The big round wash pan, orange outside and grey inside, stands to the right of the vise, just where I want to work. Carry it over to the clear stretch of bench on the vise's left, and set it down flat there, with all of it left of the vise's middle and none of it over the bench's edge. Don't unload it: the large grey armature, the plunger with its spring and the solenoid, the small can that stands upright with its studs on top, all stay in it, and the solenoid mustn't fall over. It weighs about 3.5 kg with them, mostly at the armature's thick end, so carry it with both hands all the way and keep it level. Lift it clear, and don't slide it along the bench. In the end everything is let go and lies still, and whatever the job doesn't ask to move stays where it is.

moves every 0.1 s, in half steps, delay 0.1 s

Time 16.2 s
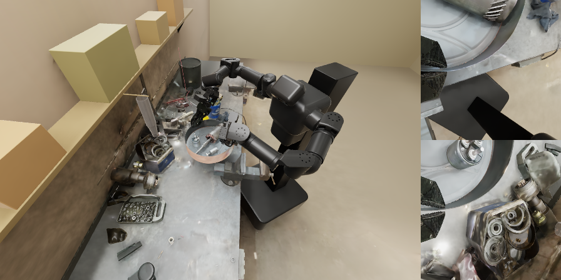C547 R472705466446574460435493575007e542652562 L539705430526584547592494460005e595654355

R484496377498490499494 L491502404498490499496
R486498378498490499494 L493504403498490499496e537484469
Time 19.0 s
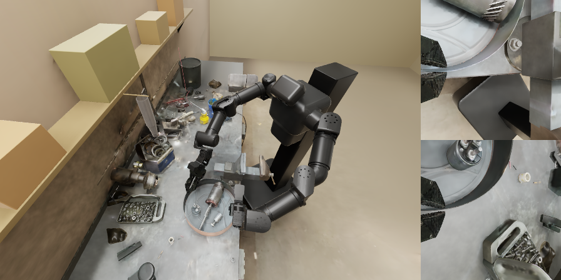C547 R469749376457574448419494559006e534670478 L542751357515584551598494482006e605671350

R508516502 L504512500
R510516503 L506512501
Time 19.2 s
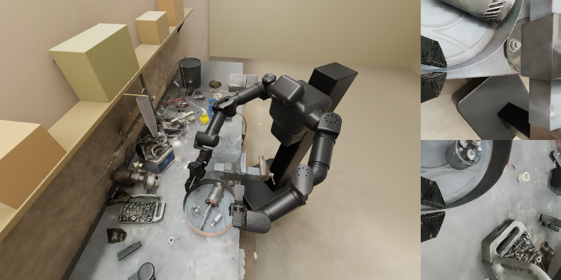C547 R468749376457573448419494559006e534671478 L542751357515584552598494482006e605670351

R510516503 L506512501
R510516503 L506512501
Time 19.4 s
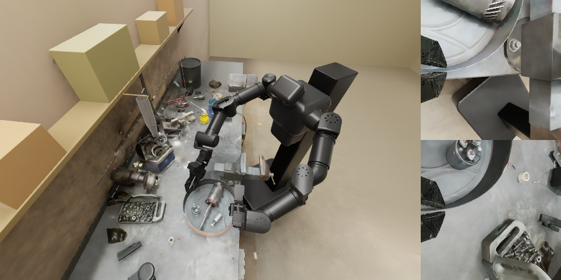C547 R468749376457573448419494559006e534671478 L542751357515584552598494482006e605670351

R510516503 L506512501
R510516503 L506512501
R510516503 L506512501
R510516503 L506512501
R510516503 L506512501
R510516503 L506512501
R510516503 L506512501
R510516503 L506512501
R510516503503498499522 L506512501498500499523
R510516503503498499522 L506512501498500499523
R512522508505498498518 L509512495499498497519
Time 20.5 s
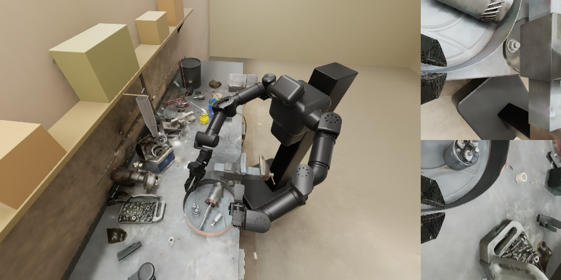C547 R469749374457573447419495559015e534671478 L541750358514584552598495482015e605670350

R503524517505500498508 L513514486496498494508
R499518515 L513514491
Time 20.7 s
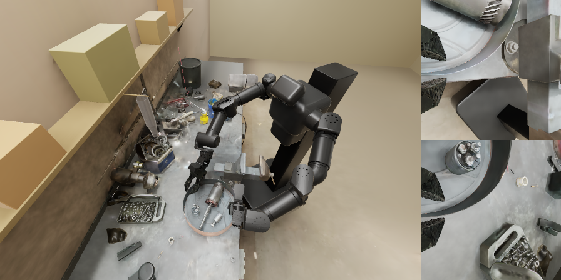C547 R470750374457573447419495558026e534671477 L541751358514584552598495482027e605670351

R497510512 L509508495
R499506506 L506504496
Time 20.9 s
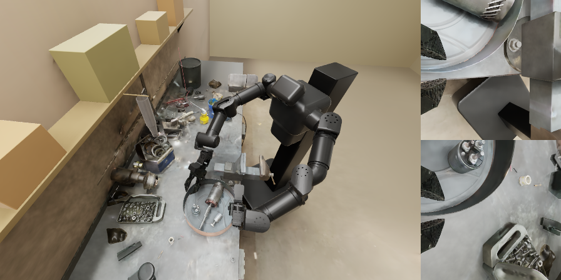C547 R470751375458574448419494558028e534671477 L542752357515585551598493482028e604670351

R498504504 L504504495
R497502501497500501500 L502504496488498501500
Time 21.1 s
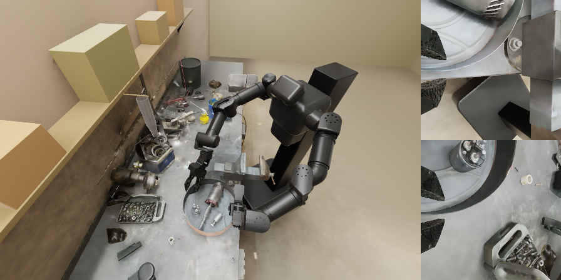C547 R470751376458574448419494558028e534671478 L543752357515585551598493482028e605670350

R496500498494500504500 L500502496474496503500
R497500496488498507500 L498490499458498504500
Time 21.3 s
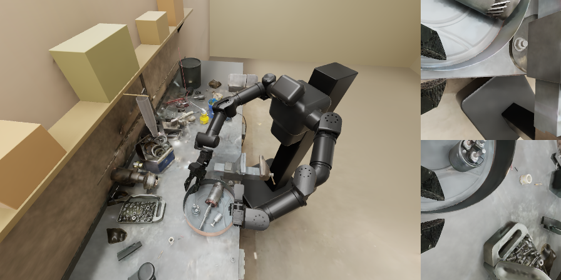C547 R469751376457573447419494558028e534672479 L543754356514588546599492485028e608667348

R496498494484498510500 L496488500446498505500
R496502498484498510500 L495486506443498508500
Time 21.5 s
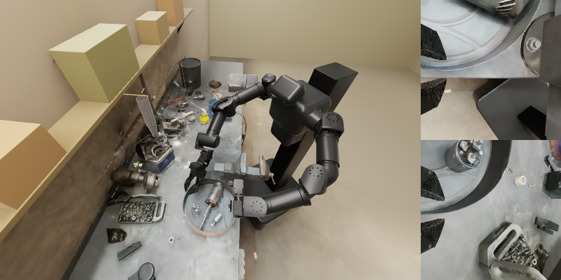C547 R469750375455569443419494558028e533674482 L542754355512595530599491489028e612660344

R498502495482498509500 L497488505444498506500
R499506497485498508500 L500492509454500504500
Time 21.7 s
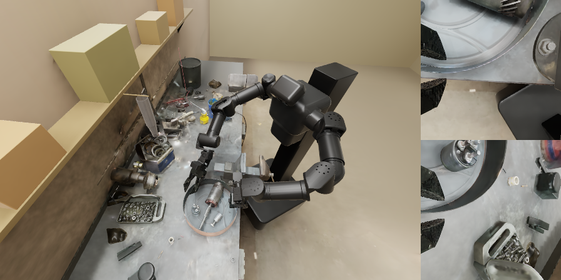C547 R468750374452561437418495558028e533677486 L542753354509600503599491494028e614654342

R500506500490498506500 L497494510462500504500
R503504499494500504500 L499496506474500503500
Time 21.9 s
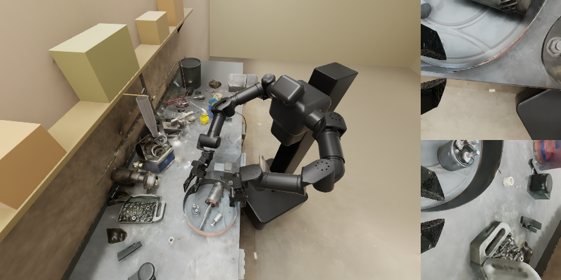C547 R467751374451558435418495557028e533679488 L542753354508599489600492497028e612651343

R501500498495500502500 L499496506484500501500
R501500498497498501472 L497498501493500501472
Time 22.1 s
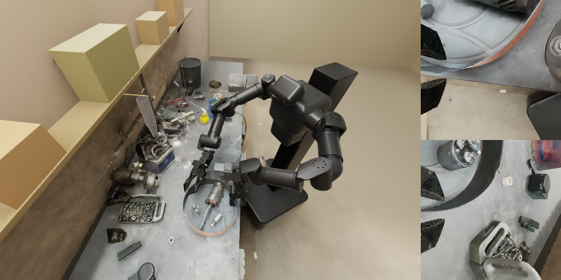C547 R467751374450557434418495558028e533680488 L542753355507598484600492497028e611651344

R500498500497500501472 L499498502498502499472
R500498500499500502481 L498496499500500500481
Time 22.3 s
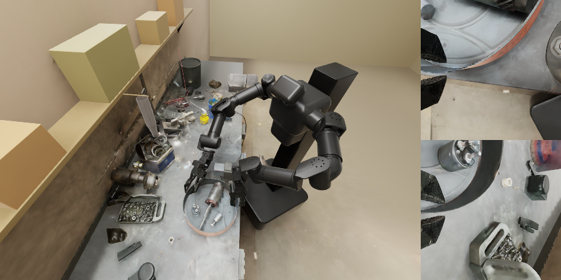C547 R467751374451556434418496557013e533680489 L542753355507598482600492497013e610651344

R504498497500500500493 L498496499500500500495
R502498496500500500493 L498496499500500500495
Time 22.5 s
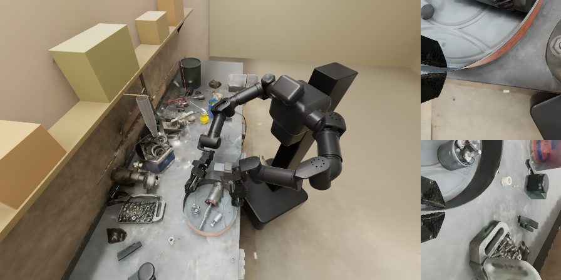C547 R467751374450556434418495558008e533680489 L542753355507598482600492497006e610651344

R502498496500498500493 L498496499500500500495
R502498496
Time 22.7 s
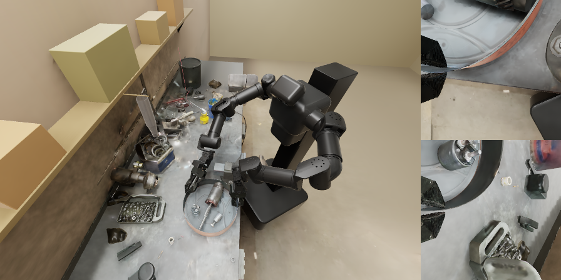C547 R467751374450556434418495557008e533680489 L542753355507598482600492496006e610651344

R502498496
hold
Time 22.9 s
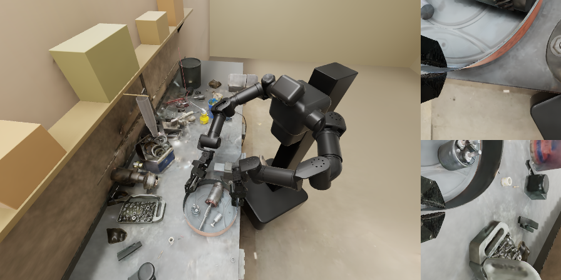C547 R467751374451556434418495557007e533680489 L542753355507598482600492496006e610651344

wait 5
R501496498 L497496501
R501492498 L497492501
R501488498 L497488501
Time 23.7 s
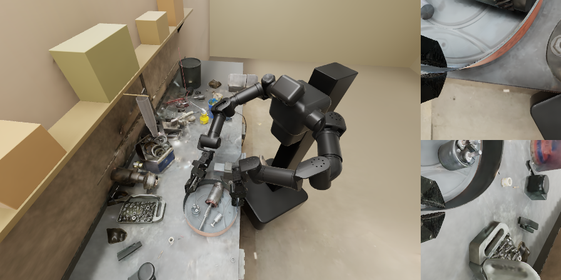C547 R468751374451557434418495557007e533680489 L542753355508598482600491497006e610650344

R500484500 L496486503
R496476498 L495482502
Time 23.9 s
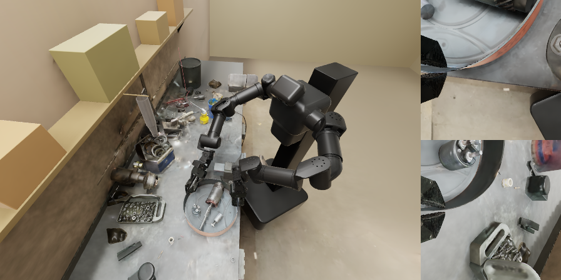C547 R468751374451557434418495557007e533680489 L543752355509598482600491497006e610650344

R495468496 L491478500
R492458494 L489472499
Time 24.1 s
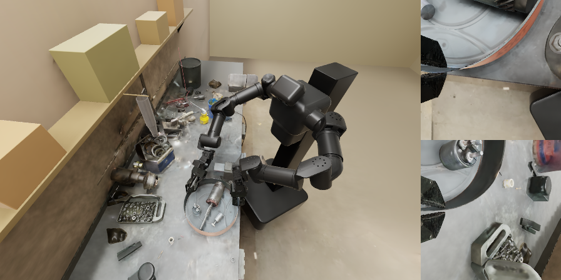C547 R469751375452558434418495557007e532679490 L543751355509598482599490497006e610649344

R491448491495502502493 L488466501
R487442489492502503493 L488468503
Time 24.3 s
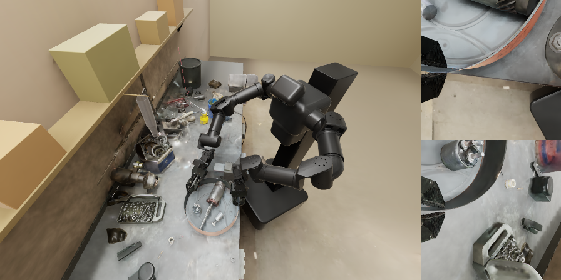C547 R470750376452560436418495557007e532678491 L544748355510598482599490497005e611648344

R485436484491502505493 L486470502
R484444483491502505493 L486478502
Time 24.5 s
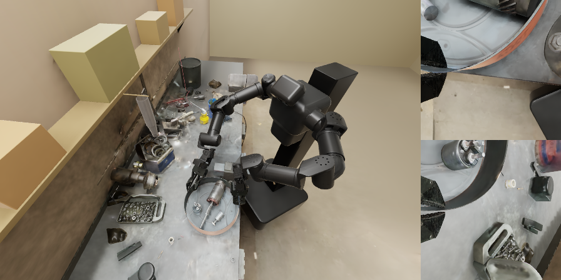C547 R470748376452560436418495557007e531678491 L543746355509598482599490497005e611647343

R485452481491500505493 L487488500
R485456484491500505493 L488492503
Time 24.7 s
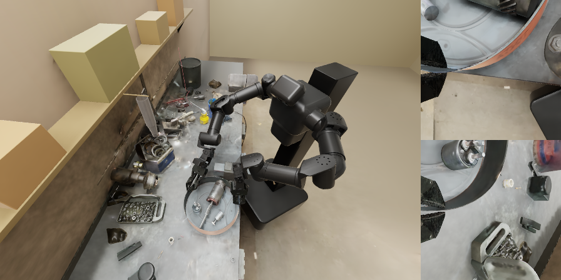C547 R469748376452559436418495557007e531677492 L543745355509598482599490497005e612647343

R485458484491502505493 L488492503
R486458482491502505493 L488492503
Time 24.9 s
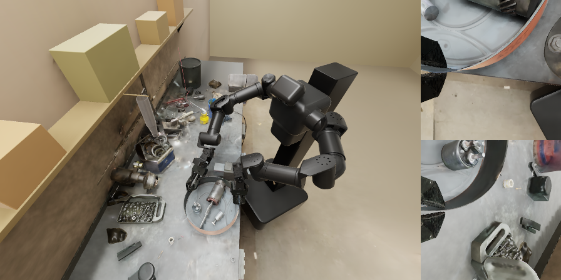C547 R469748376452559436418495557007e531677492 L543745355509598482599490497005e612647343

R486458482492502503493 L488494503
R490462484492500503493 L490496502
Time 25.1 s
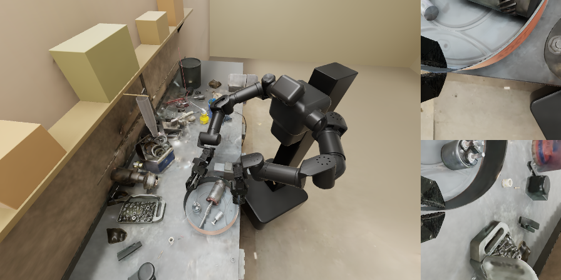C547 R468746375451558435418495557008e531677492 L543744355508598482600491497005e612646343

R494474488 L495498502
R498490495
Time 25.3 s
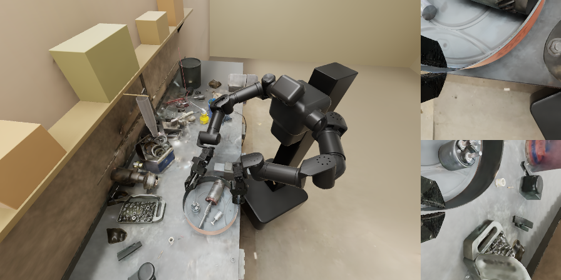C547 R468743375451557434418495557007e531676492 L542744355508598482600491497006e612646343

R500494496
R500494496
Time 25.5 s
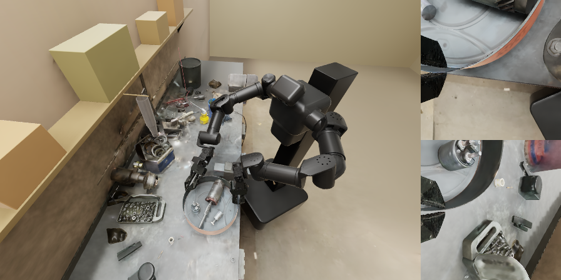C547 R468743374451557434418495557007e530676492 L542744355508598482600491497006e612646343

R500494496
R502496496
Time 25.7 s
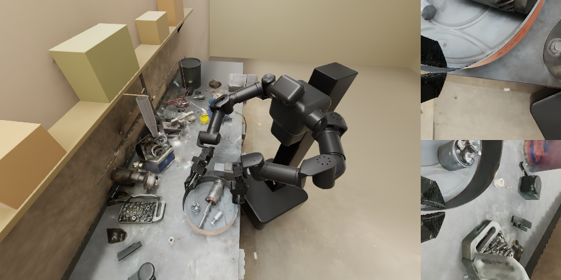C547 R468743374451556434418495557007e530676492 L542744355508598482600492497006e612646343

hold
hold
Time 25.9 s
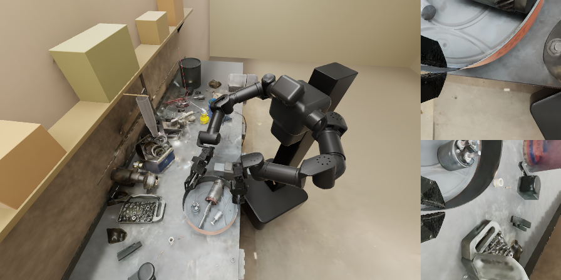C547 R467743374450556434418496557007e530676492 L542744355508598482600492497006e612646343

hold
R504496497500504500493 L498496490500504500495
R504492495500506500493 L496492480500506500495
R511490492500512500493 L498488459500512500495
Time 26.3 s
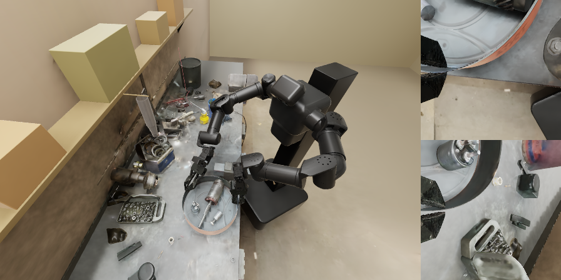C547 R467741374448556435420495560008e531676491 L541743354507598482599492494006e613646343

R518492491501516498493 L499488442500516500495
R525498485501522498492 L497492423498520499495
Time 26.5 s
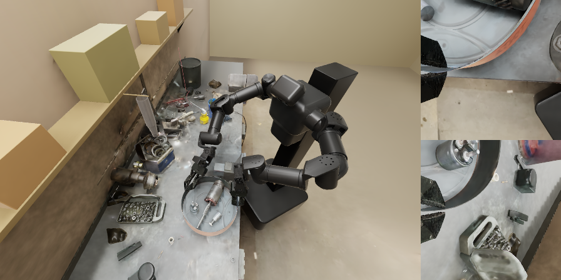C547 R467740374445555437423495564008e531677490 L541742350505598482599493488006e614646342

R528504487501526498492 L493494412498524499495
R534508481501524498492 L492500407498524499495
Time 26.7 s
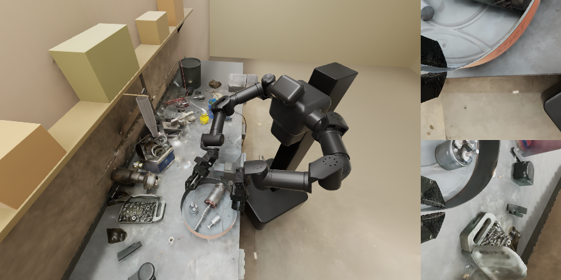C547 R469738372438555445432495573008e533678487 L539741341503598481597493476006e617645341

R536512480501522498492 L490502406498524499495
R534526481501516498493 L492516421498520499495
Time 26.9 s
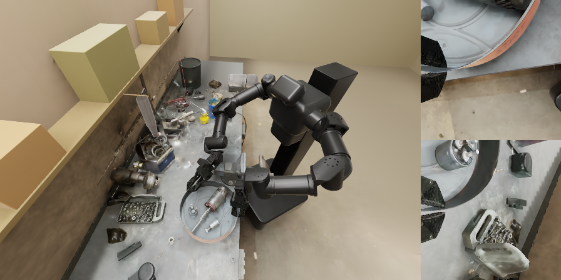C547 R471738371434555449437496577008e534679484 L538741334501598481595493469006e617645341

R530540483504510497493 L493528437501516498495
R523546493505502498494 L498536468502510496495
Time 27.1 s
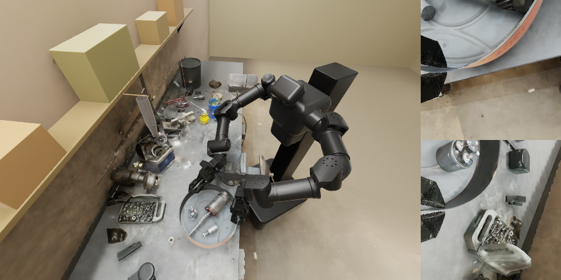C547 R473739369431555452441497581006e537681481 L537742326499598481592493462006e616646341

R515540496504496500494 L501532485
R511538501504494500495 L501528498
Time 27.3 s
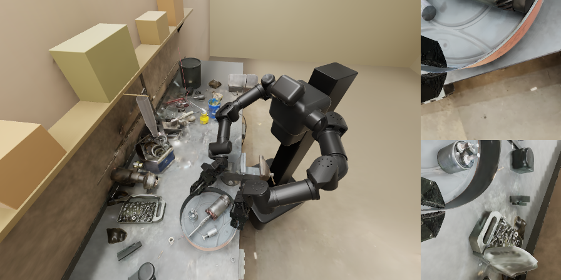C547 R474742368431555453442497581005e539682479 L536745323499598481591493459006e614648342

R513536502504492500495 L504526497501502498495
R513534500504492500495 L502524496
